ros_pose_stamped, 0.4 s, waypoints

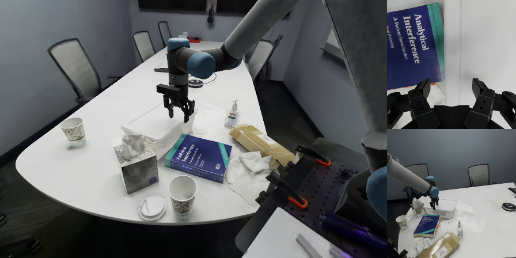R 652 38 150, 0 0 -100, 96 28 0, 64. Camera 143 480 548, 57 -60 -56, -70 -71 4
pose: {position: {x: 0.6518, y: 0.0381, z: 0.1504}, orientation: {x: 0.599, y: 0.800, z: 0.000, w: 0.001}}
gripper: {position: 0.0644}

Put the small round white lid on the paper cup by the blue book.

pose: {position: {x: 0.6388, y: 0.0658, z: 0.1748}, orientation: {x: 0.547, y: 0.837, z: -0.001, w: 0.001}}
gripper: {position: 0.0848}
